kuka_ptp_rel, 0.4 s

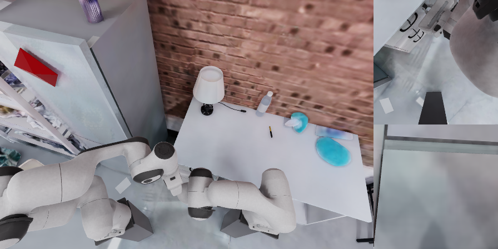R joints 21 81 -10 -117 -89 114 63, 279 -182 -189, 95 -24 -21, 25 97 0, 0. L joints -1 -39 -1 -159 -1 119 44, 118 79 320, -1 1 -100, -92 -39 1, 78. Camera -177 9 1228, 54 -2 -84, -4 -100 0

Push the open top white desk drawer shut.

R: PTP_REL {A1 -0.30, A2 0.18, A3 -0.56, A4 0.05, A5 -0.60, A6 0.42, A7 0.21}
